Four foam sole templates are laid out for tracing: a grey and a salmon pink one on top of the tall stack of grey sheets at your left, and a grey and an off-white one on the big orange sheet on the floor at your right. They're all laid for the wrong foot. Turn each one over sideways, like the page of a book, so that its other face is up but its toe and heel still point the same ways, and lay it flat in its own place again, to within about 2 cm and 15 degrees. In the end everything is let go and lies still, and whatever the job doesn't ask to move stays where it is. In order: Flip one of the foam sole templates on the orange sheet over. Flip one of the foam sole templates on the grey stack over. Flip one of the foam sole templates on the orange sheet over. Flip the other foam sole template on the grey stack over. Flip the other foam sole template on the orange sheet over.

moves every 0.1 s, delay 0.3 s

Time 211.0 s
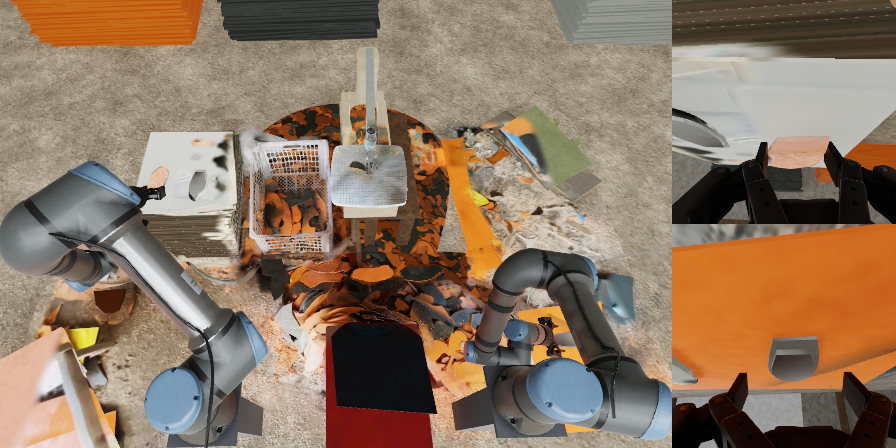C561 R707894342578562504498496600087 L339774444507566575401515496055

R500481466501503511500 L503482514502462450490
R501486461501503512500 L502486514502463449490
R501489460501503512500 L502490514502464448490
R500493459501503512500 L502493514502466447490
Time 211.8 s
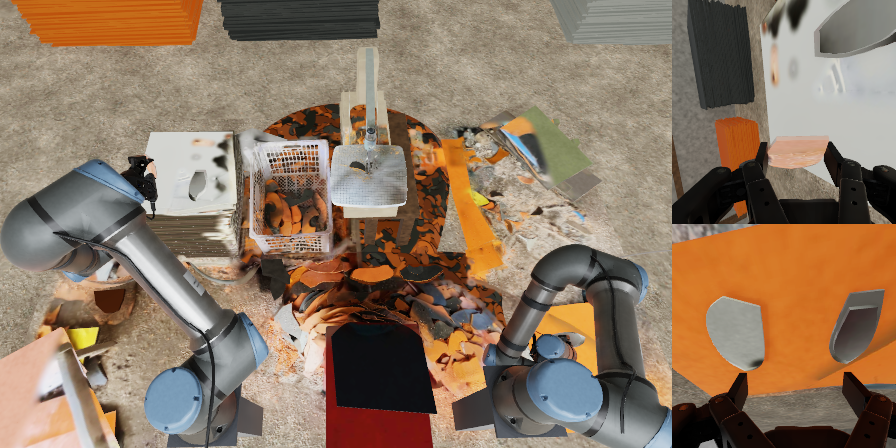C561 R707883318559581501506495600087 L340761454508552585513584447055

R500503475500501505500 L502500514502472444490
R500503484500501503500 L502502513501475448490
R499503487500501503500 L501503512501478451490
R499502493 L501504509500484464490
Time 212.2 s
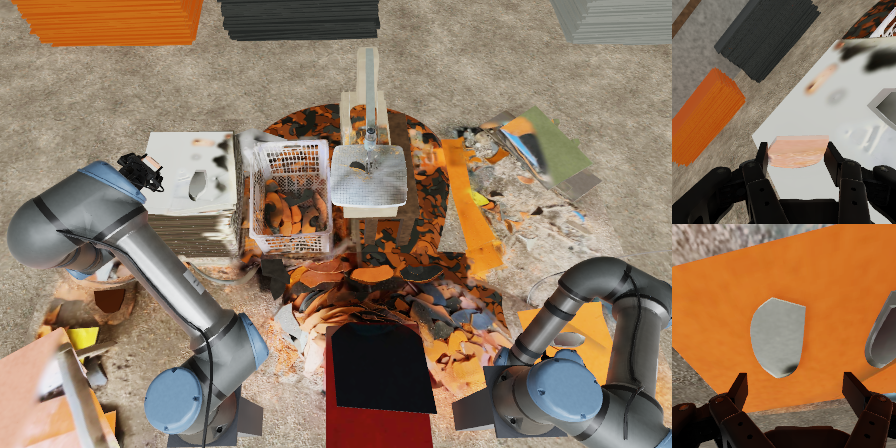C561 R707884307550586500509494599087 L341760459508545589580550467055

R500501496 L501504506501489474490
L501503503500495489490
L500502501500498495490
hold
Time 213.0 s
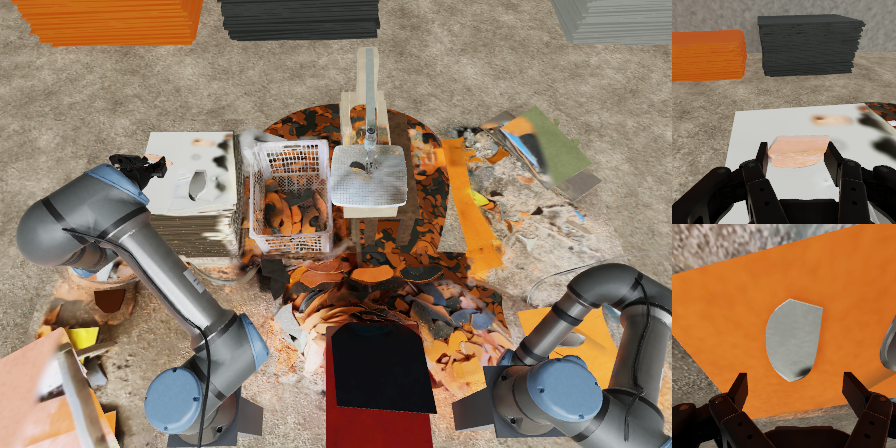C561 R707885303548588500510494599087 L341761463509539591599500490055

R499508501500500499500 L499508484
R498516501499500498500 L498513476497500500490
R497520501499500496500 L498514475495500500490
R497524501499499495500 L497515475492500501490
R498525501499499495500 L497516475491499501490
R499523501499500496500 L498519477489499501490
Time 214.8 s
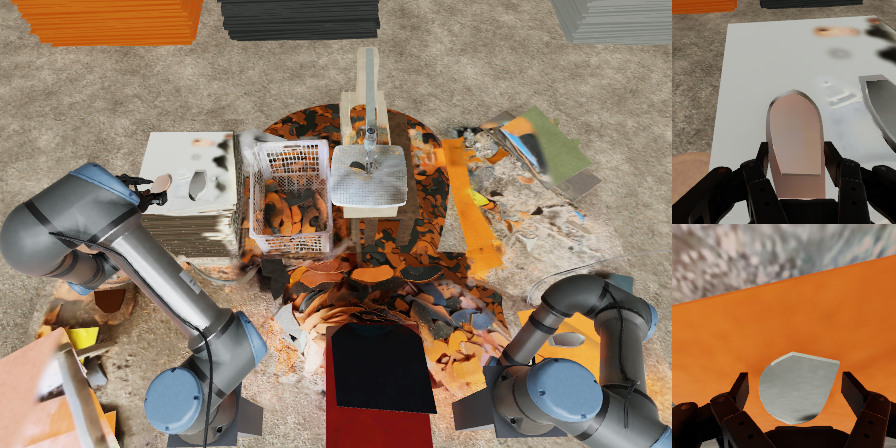C561 R706903304555583499509495599069 L339782442507566574599501490064

R500500500500500500460
R500500500500500500460
hold
hold
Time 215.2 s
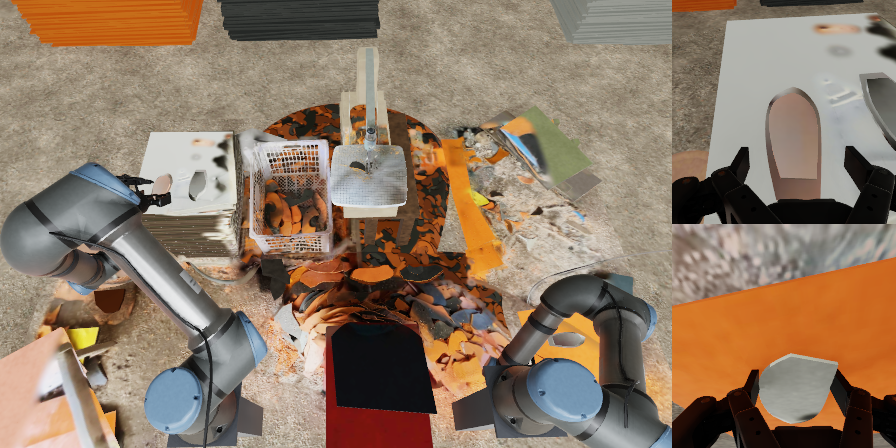C561 R706903305555583499509495599068 L339783441507567574599501490088

hold
hold
R500489499501502500490 L500495500
R501478499501503500490 L500491499
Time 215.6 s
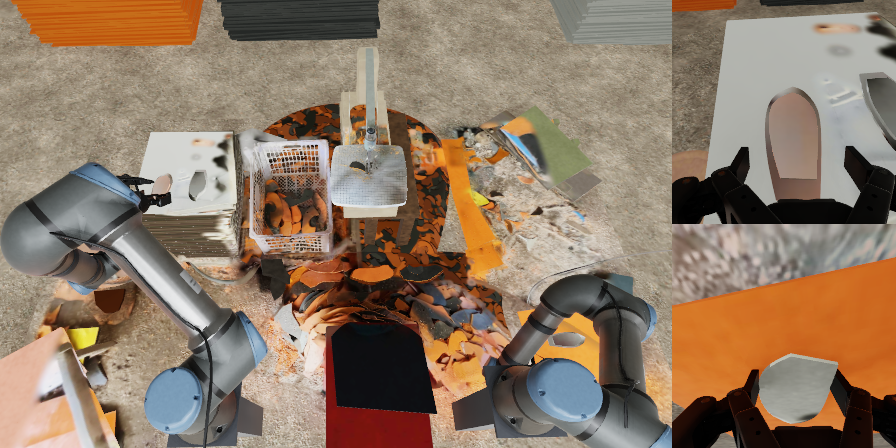C561 R706903305555583499509495599068 L339783441507567574599501490088

R507464500511516495490 L501483498
R513458501519528491490 L501480497498500500500
R518460501531541487490 L503473494494500500500
R521466502535544486490 L504470491491500501500
R522474502540546485490 L507467486489500501500
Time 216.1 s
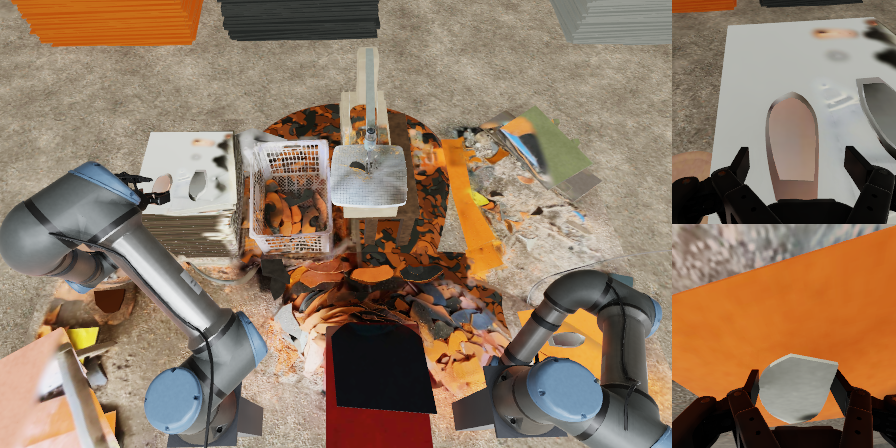C561 R708893304559581498526483595068 L340778441507568573599501490088

R522477501542545484490 L508467482489500501500
R521480501544543484490 L510471480490500501500
R521482500546541483490 L510474480491500501500
R520484499548538484490 L509481482493500501500
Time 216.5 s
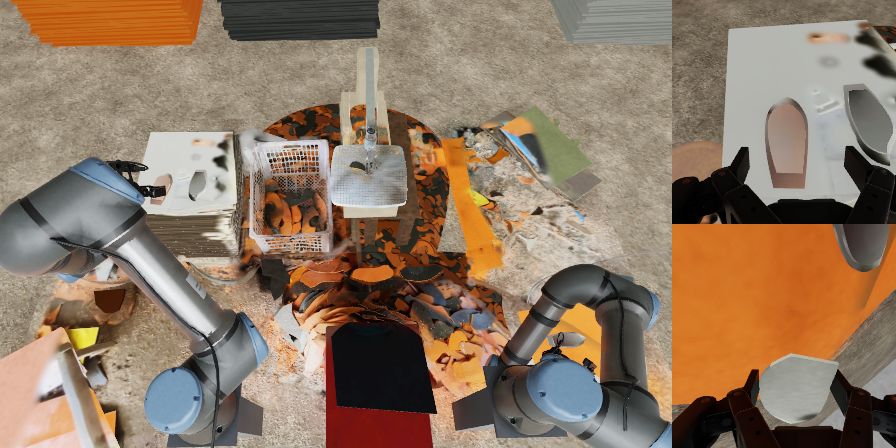C561 R717881304574568496563434541068 L342765436506577563599500490088

R520486498550536483490 L508484484495500500500
R519487497552534483490 L506490488
R519489495553532483490 L505492491
R518491495554529483490 L502497495
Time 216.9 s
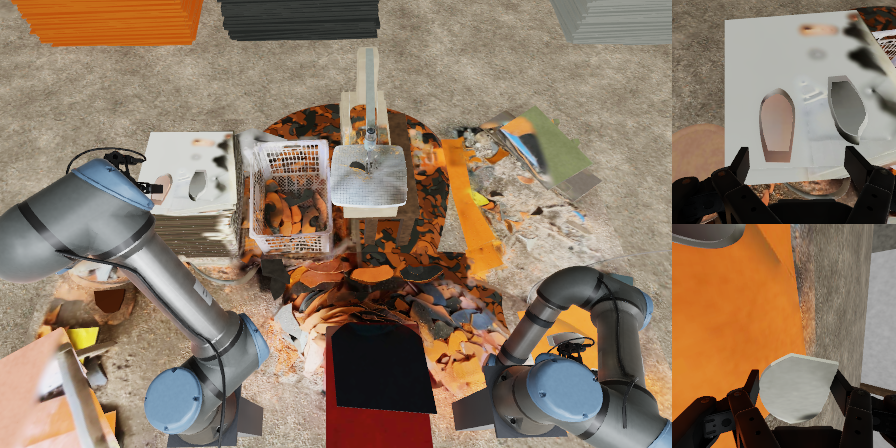C561 R723875304583555495552419475068 L345759430505582557599501490088

R517493494555527482490 L501499497
R514496494553523483490
R513498494550519484490
R509500495537513488490
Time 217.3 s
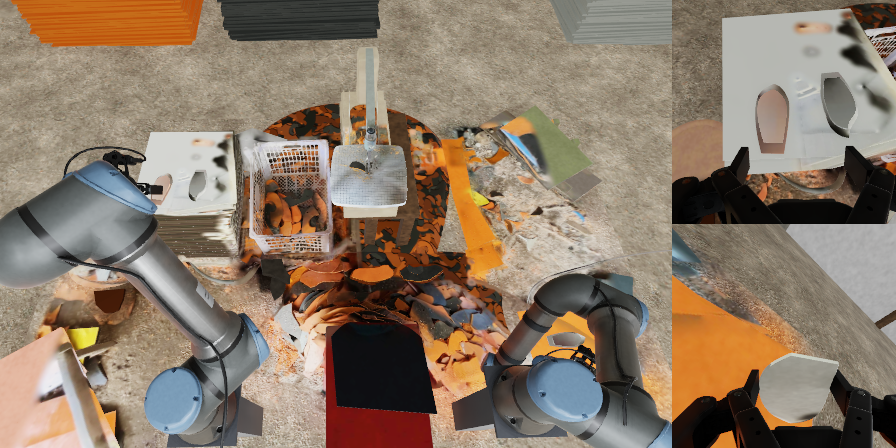C561 R730872302592539493514451414068 L346757428506583556599500490088

R506500497527509491490
R502500498512504496490
R501500500505501498490
hold
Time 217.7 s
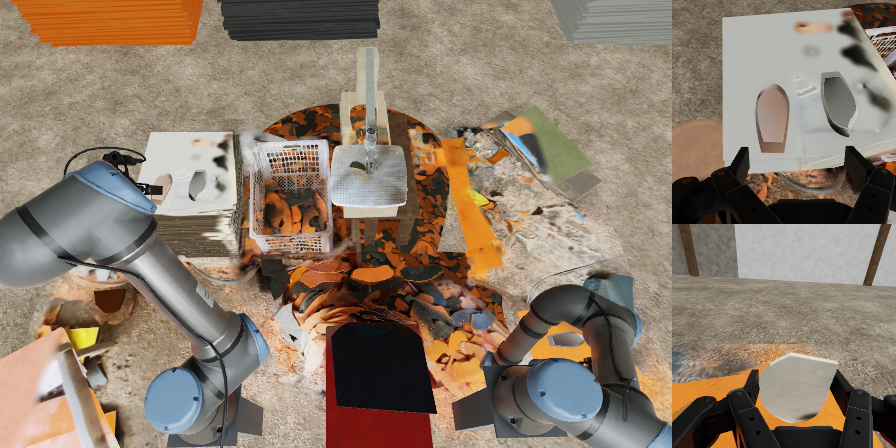C561 R733872300596526492492500400068 L346757428506583556599500490088

hold
hold
hold
R493505500
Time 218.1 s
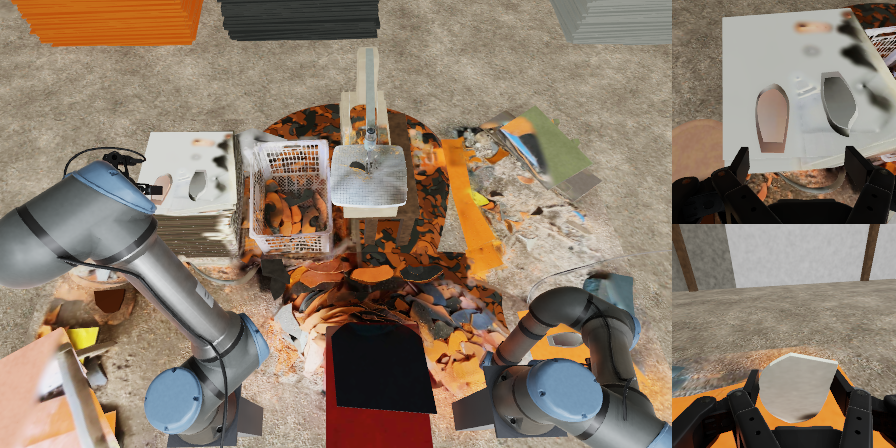C561 R734872300596525492491504401068 L346757428506583556599500490088

R486509501
R481511502501500504490
R482509503501500507490
R483508502501499512490
R485507505501499513490
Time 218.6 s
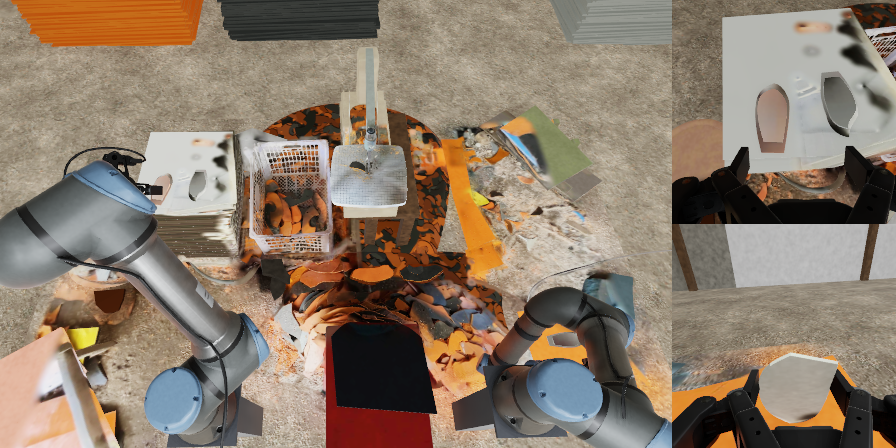C561 R730874301596526492491504401068 L346757428506583556599500490088

R485507504501499514490
R485508504501499513490
R485509504501499514490
R485510503501499514490
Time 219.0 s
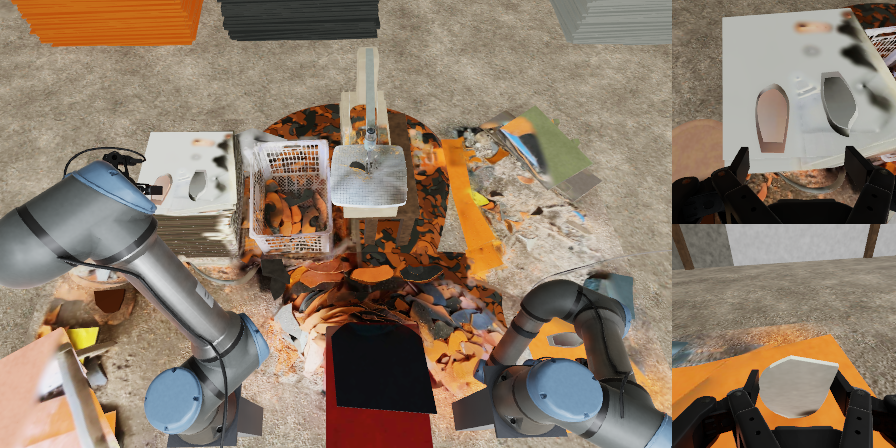C561 R724877301591540493490504401068 L346757428506583556599500490088

R486512503501499514490
R486513503501499513490
R487514503501499513490
R487514503501500513490
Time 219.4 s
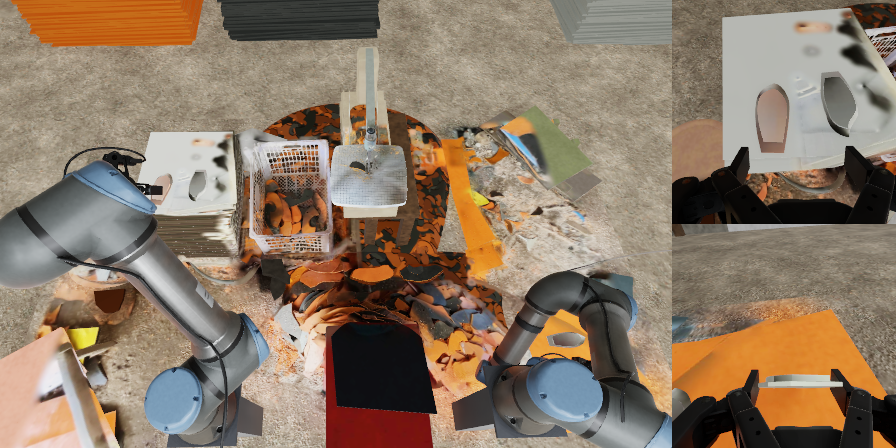C561 R718880302583555495491504401068 L346757428506583556599500490088

R488515502501500512490
R488515502501500512490
R489517502501499511490
R490517502501499511490
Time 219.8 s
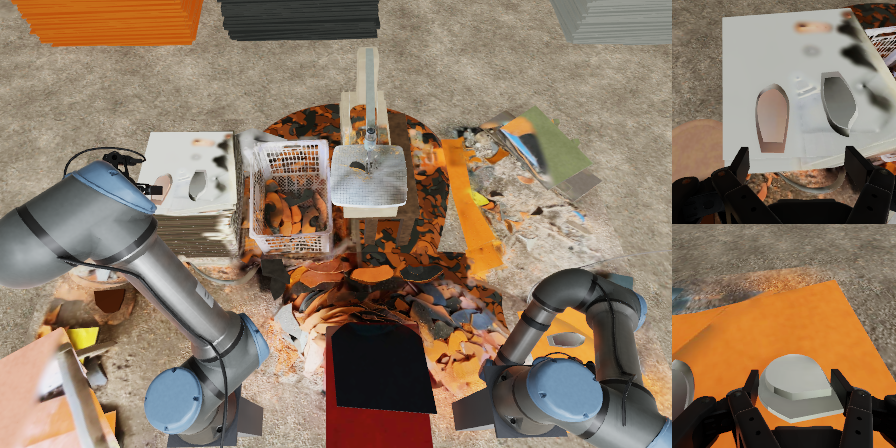C561 R714885303573568496490504401068 L346757428506583556599500490088

R492519503501499509490
R493519503501500509490
R495520503501500508490
R495521501500500507490
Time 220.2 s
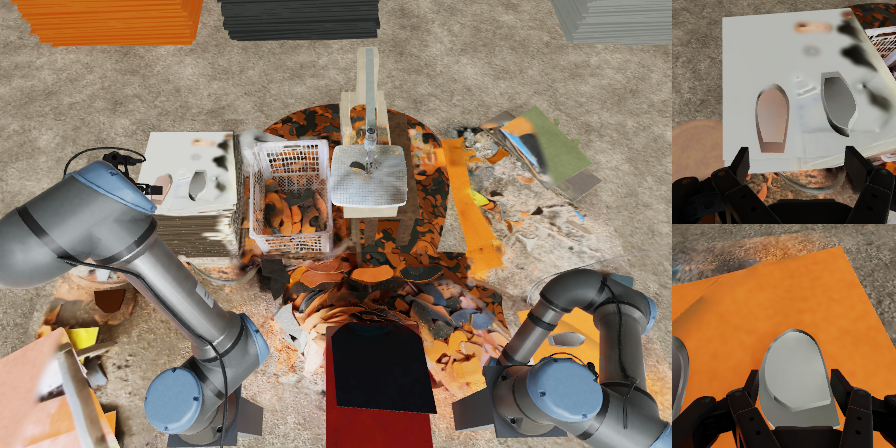C561 R710892303563577498491504401068 L346757428506583556599500490088

R498519503500499505490
R499518502500499503490
R500511500500500502519
R500506500500500501519
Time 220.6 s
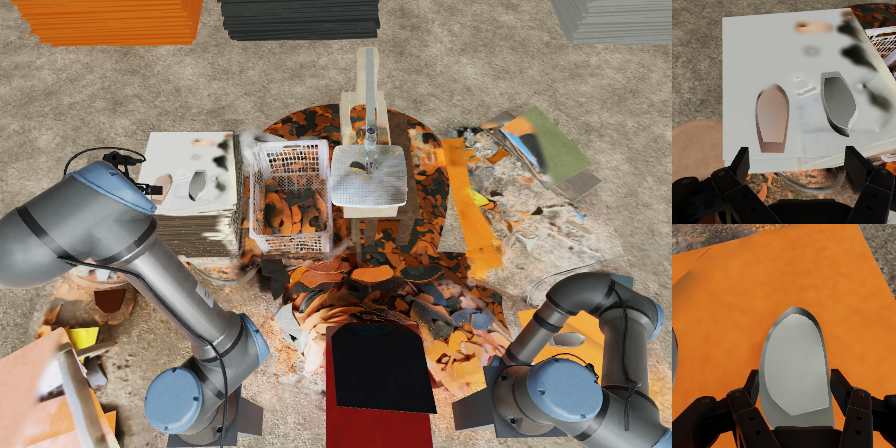C561 R708900304556583499491504401068 L346757428506583556599500490088

R499501499500500501519
R500500501500500500513
hold
hold
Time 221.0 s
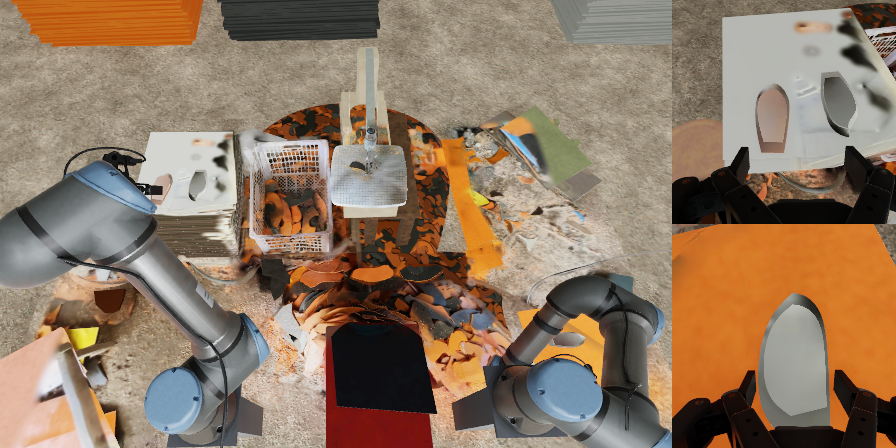C561 R708902304555584499491504401086 L346757428506583556599500490088

hold
hold
R499489501
R498477502
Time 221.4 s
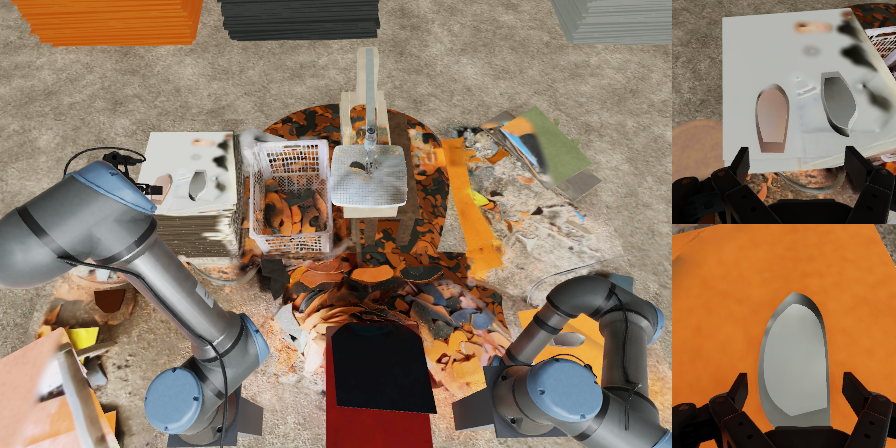C561 R708902304555584498491504401087 L346757428506583556599500490088

R490457509499500499500
R482446515497500499500
R471444524497500499500
R467450527497500499500
R471465524
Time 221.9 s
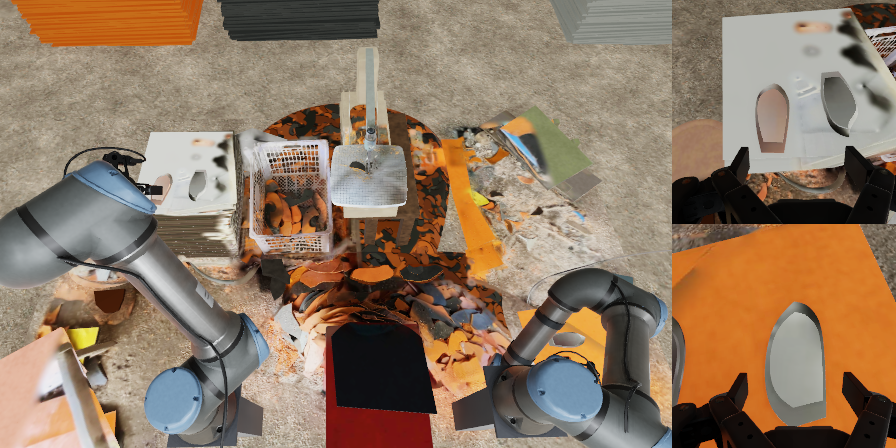C561 R705890306555583497491503400087 L346757428506583556599500490088

R479476517
R491490508
R496496503
hold
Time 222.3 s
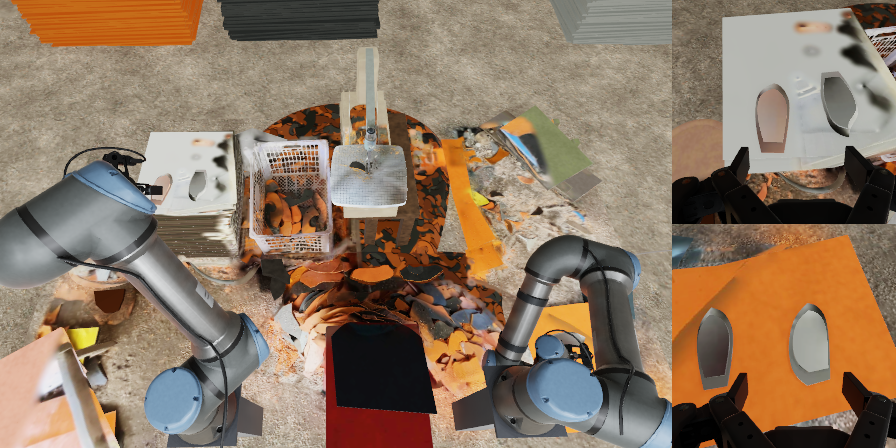C561 R695875315556583495491500400087 L346757428506583556599500490088

hold
hold
hold
hold
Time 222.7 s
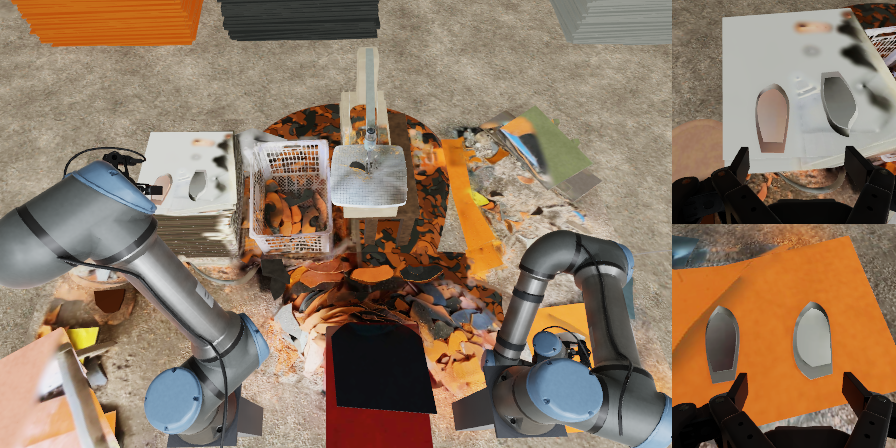C561 R694874316556583495491500400087 L346757428506583556599500490088

hold
hold
hold
hold
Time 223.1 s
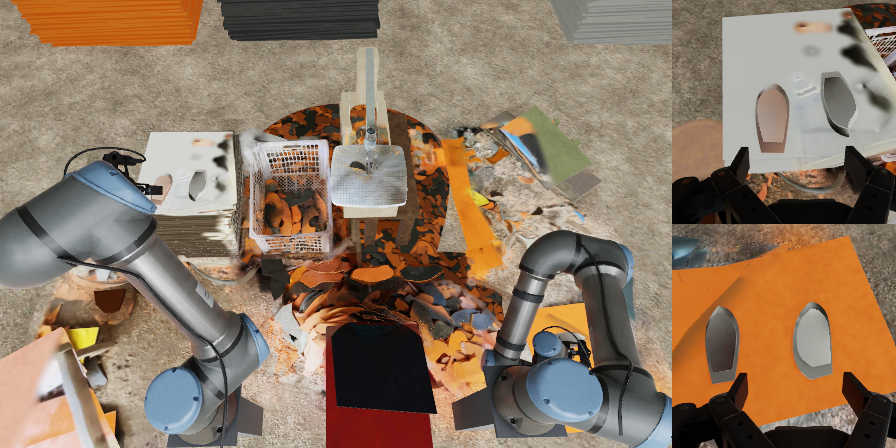C561 R694874316556583495491500400087 L346757428506583556599500490088

hold
hold
hold
hold
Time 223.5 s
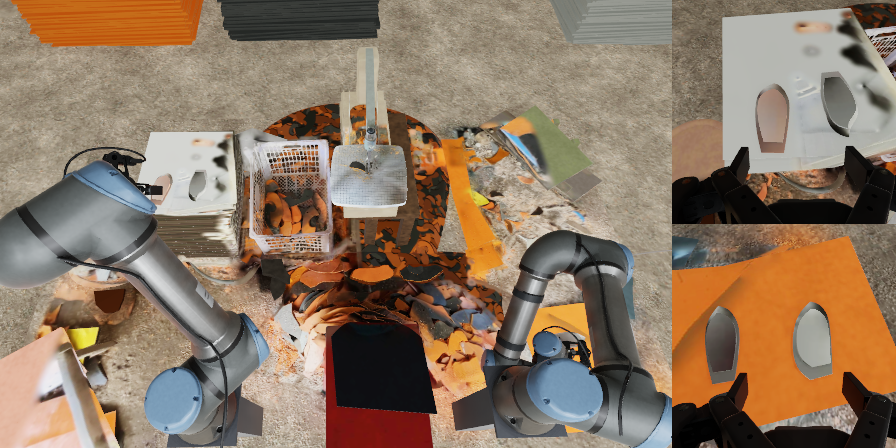C561 R694874316556583495491500400087 L346757428506583556599500490088

done
